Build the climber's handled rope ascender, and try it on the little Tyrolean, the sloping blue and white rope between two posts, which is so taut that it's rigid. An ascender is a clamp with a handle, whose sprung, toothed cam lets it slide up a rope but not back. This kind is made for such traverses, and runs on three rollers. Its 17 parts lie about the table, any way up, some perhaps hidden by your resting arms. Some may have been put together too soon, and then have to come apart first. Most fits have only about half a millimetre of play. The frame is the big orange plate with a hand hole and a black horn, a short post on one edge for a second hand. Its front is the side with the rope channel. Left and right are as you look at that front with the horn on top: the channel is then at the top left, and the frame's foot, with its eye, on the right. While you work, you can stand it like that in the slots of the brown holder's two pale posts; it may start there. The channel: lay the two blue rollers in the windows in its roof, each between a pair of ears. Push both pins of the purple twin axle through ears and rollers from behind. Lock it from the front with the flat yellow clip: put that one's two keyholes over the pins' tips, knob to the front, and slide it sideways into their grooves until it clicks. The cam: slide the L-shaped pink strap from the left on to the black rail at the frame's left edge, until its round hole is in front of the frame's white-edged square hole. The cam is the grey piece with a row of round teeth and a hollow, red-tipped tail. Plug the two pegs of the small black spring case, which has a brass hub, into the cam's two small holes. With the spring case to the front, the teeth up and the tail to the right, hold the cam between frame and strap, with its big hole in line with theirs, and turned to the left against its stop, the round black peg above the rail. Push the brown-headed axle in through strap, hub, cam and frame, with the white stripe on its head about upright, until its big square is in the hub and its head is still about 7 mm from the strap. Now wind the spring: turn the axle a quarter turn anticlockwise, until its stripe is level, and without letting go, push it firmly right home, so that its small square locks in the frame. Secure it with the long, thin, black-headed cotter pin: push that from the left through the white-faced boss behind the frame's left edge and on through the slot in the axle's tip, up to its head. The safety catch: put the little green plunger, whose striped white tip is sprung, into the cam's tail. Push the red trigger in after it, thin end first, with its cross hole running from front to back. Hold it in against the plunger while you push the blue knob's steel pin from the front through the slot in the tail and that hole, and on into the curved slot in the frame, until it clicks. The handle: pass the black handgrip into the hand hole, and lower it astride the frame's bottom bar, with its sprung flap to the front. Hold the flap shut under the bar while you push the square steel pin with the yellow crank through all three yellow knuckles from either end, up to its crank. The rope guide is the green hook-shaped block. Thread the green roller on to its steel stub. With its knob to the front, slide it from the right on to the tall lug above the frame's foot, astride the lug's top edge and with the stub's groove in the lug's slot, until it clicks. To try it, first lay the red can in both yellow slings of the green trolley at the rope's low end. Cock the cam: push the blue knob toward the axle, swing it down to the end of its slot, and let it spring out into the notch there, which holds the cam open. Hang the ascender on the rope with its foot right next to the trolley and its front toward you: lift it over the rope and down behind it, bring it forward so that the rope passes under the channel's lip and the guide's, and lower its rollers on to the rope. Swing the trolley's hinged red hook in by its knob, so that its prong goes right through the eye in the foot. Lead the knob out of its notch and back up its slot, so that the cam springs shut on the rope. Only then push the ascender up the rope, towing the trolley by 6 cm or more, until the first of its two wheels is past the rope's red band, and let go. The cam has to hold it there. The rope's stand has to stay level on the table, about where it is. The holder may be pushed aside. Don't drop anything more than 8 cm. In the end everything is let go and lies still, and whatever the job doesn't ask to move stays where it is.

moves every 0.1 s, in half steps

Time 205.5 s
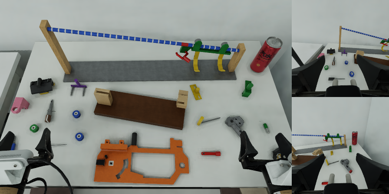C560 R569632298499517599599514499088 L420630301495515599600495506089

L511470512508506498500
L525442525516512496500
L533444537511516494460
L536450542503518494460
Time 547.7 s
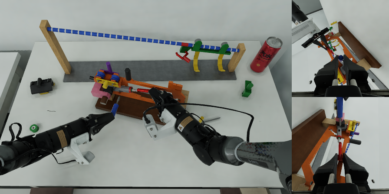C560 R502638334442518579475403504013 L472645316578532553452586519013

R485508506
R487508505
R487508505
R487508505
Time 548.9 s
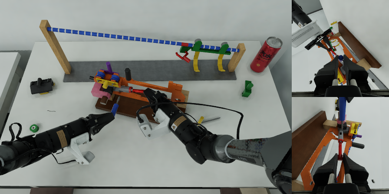C560 R498641335442519579475403505013 L472645316578532553452586519013

hold
hold
hold
hold
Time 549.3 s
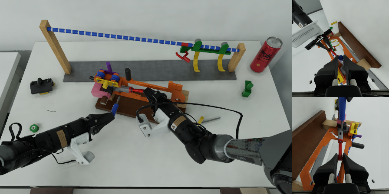C560 R498641335442518579475403504013 L472645316578532553452586519013

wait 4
R497500499
R494500501
R492500502
R495500503
R495502503
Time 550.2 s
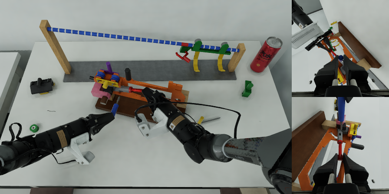C560 R497640335442518579475403504013 L472645316578532553452586519013

R494502501
R494504501
R494504501
R496502500
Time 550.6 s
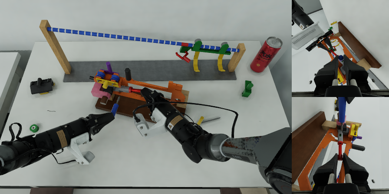C560 R496641335442518579475403504013 L472645316578532553452586519013

hold
hold
hold
R492498502
R482496505501500502490
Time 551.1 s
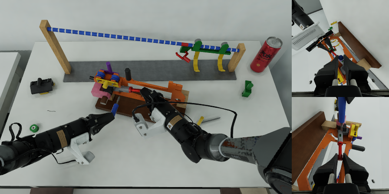C560 R496641336442518579475403504013 L472645316578532553452586519013

R479500507
R479500507
R480498506
R482498505
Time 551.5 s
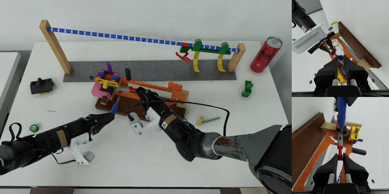C560 R492642337442518579476403504013 L472645316578532553452586519013

R488498502
R488496502
R486498503
R486496503
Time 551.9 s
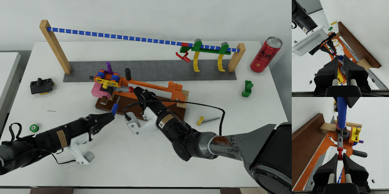C560 R490643337442518580476403504013 L472645316578532553452586519013

R486500503
R488502502499498498490
R489502501
R493500499
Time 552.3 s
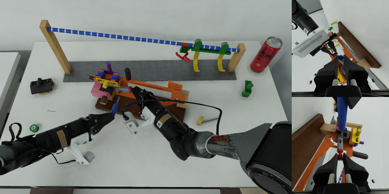C560 R489643338442518580476403504013 L472645316578532553452586519013

R494500501
R494500501
R496500500
R496500500
R495500498
hold
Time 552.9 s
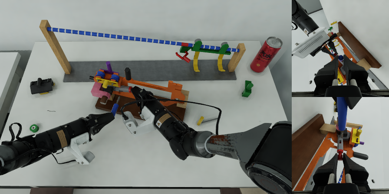C560 R489643338442518579476403504013 L472645316578532553452586519013

hold
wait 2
L501500506498498501490
L502500512
L503500519
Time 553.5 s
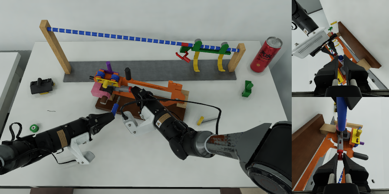C560 R489643338442518579475403504013 L472645316578532553452586518013

L504500520
L504500520
L503500519
L503500519498496501490
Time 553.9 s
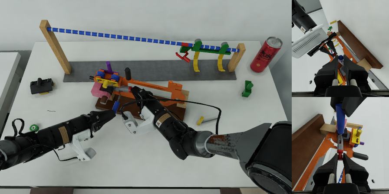C560 R489643338442518579475403504013 L473646318578533553452586518013

L504500516
L503500514
L503500510
L502498508
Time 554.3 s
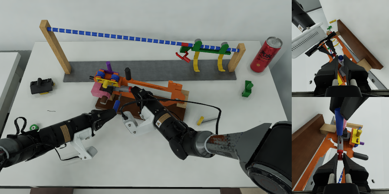C560 R489643338442518579475403504013 L473646319578533553452586517013

L502496508
L499496507
L499498507
L501496506
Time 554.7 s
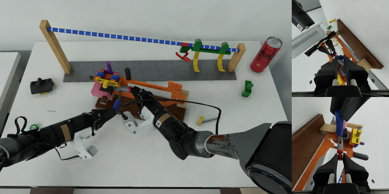C560 R488643338442518579475403504013 L473646320578534553451586517013

L500498504
hold
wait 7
L501498502
L500498504
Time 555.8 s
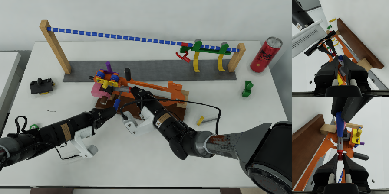C560 R488643338442519579475403504013 L473646321577533554451586517013

L499498507
L499500507
L501502506
L500502509
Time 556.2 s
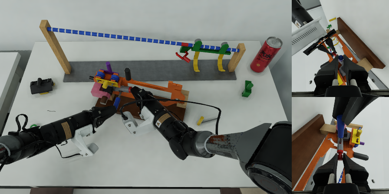C560 R488643338442519579475403504013 L474646322577533554452586516013

L500500509
L503498510
L502500508
L502500508
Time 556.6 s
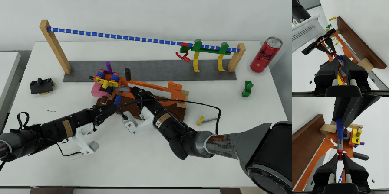C560 R488643338442519579475403504013 L474646323577533554452586516013

L500500504
hold
hold
hold
L500498509
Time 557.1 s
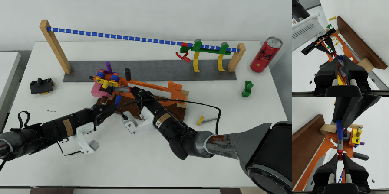C560 R488643338442519579475403504013 L474646323578533554452586516013

L501496515
L503496514
L503496514
L503496514
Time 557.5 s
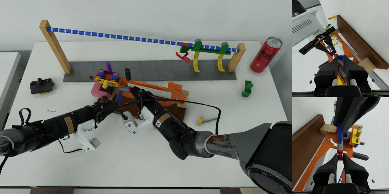C560 R488643338442519579475403504013 L475646325578534553451586517013

L504496516
L502496517
L503498514
L504500512
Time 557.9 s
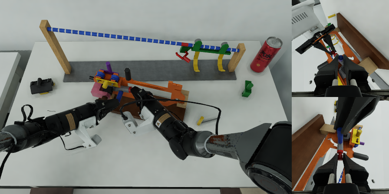C560 R488643338442519579475403504013 L475646328578534553451586517013

L502500508
L500498504
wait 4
L498500496
L495502491
L495502491
L494502489
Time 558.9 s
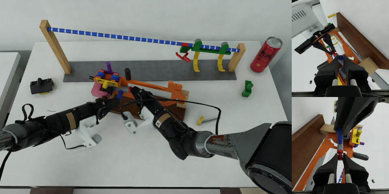C560 R488643338442519579475403504013 L475646328578534553451586517013

L493500488
L495500487
L496500488
L496500488
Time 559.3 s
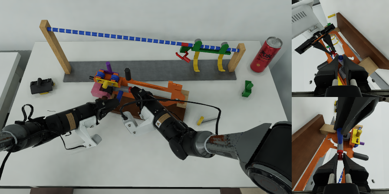C560 R488643338442519579475403504013 L475646328577534554451586517013

L496500488
L496500488
L497500490
L498500492
L498502492
L498502492
L498502492
L498502492
L498502492
L498502492
L498502492
L498502492
L500500496
L504500498
L504502498500500500514
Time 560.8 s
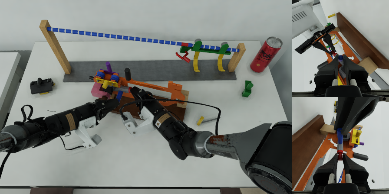C560 R488643338442519579475403504013 L475646328577534554451586517014

L502502499500500500513
L502500499500500500510
hold
hold
hold
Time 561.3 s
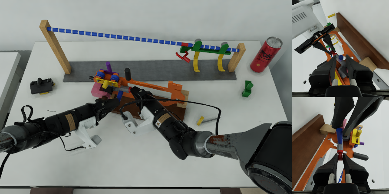C560 R488643338442519579475403504013 L475646327577534554451586516025

R500500500500500500514 L490496489
R500500500500500500508 L478494480498502501500
R500500500500500500505 L473496476
R508502494 L478494480
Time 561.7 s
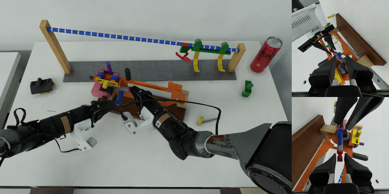C560 R488643337441518579475403504021 L472645325577535554450585516025

R512504489 L485492485
R515506485 L490490489
R517502484 L491490491501500497500
R516498487 L494494494
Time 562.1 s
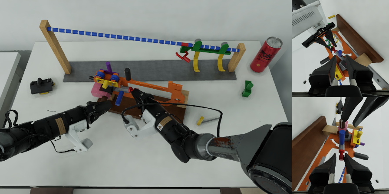C560 R489644336441519579474404504021 L470644324577534554450585516025

R514492488 L497498495
R512488489
R511488492
R510494497
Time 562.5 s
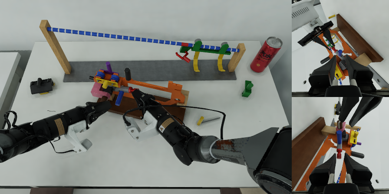C560 R490642334440518578475403503021 L469643324577534555451585517025

R511502499
R511504499
R509504500
R509504500
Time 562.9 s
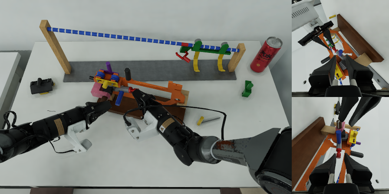C560 R490642334441518578475403503021 L469643323577533555451586517025

R507506501
R506504499
R503502501
hold
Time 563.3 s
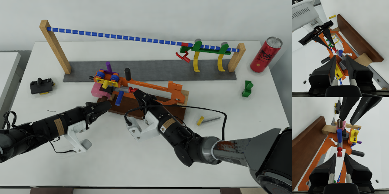C560 R491642334441518579475403504021 L469643323577533554451586517025

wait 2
R521512498493500495500 L481496490497502499500
R543524495487498489500 L464490478496502497500
R546534485480494483500 L429480503488478490500
R537540476474488480500 L405474534481454485500
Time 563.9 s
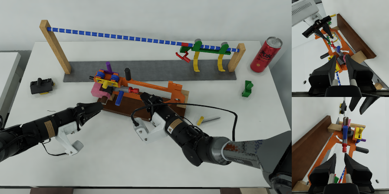C560 R496644332442525577471405509021 L464642322576533555453587513025

R514542463470482477506 L396476564470434473500
R502546452467478477506 L395480580464424462500
R496552446467478472500 L396486586464420453500
R498558445468480469500 L395488587466418448500
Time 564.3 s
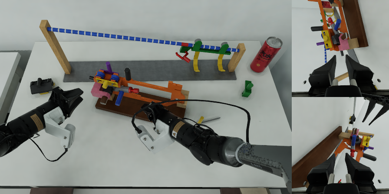C560 R498651324438547563455413521026 L447639334555533576475594477025

R506560447470482464500 L395496580466420444500
R509558448471484463500 L394502574465420442500
R518554452472488460500 L396508564467422438500
R527552456476490459500 L398512556469422437500
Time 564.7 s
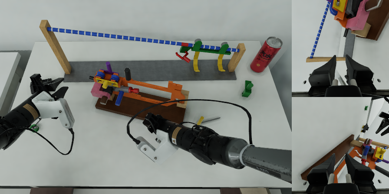C560 R500658315444567549438427528026 L431640346530537588521587456025

R539548463478494455500 L402516545474424437500
R548546468480496454500 L404518537475426436500
R558540472483500450500 L414520530479428434500
R565536477486502448500 L420520524482428435500
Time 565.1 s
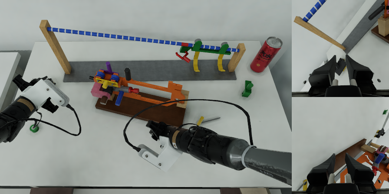C560 R506662310459581541422445531026 L416646351506545589568564463025

R576528485492506446500 L430522517484430436500
R584522492495508444500 L437520513485434438500
R592512499499512442500 L451518510491442444500
R598504502500516441500 L462514509492448450500
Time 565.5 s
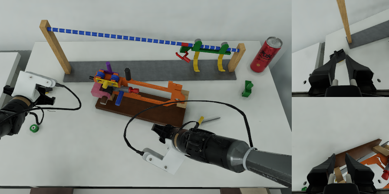C560 R515662309481589542413465534026 L405652352489555583595531491025

R604494508507520440500 L472512506494458458500
R609486513510522438500 L478508505496464463500
R614472519515524438500 L485504506498470471500
R617462524518526436500 L487500505499474476500
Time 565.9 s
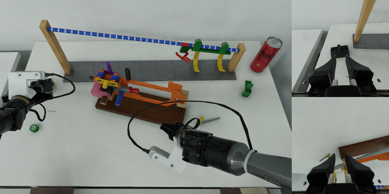C560 R526658311504588548410482540026 L400657351483561577599509514025

R604454529526524443500 L493494508501482481500
R590450534531522447500 L498490510504488486500
R569476532529516460500 L501486511504496495500
R553504528525514471500 L503482510
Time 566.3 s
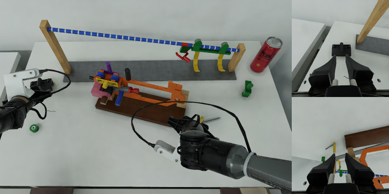C560 R532653314518579558411488544026 L398659351481564575597500525025

R553524519516514471500 L506478511503506505500
R557536510508516468500 L506478511504506507500
R556524507506512469500 L506478511504508507500
R553510506506510469500 L506478511504508507500
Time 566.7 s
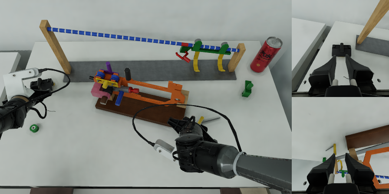C560 R533657315521578560413487548026 L398658351481563575597499525025

R550502505505508470500 L505480509504508507500
R548500506505506470500 L506484506503506505500
R551500507505506470500 L504488503
R550500505505506470500 L501494502
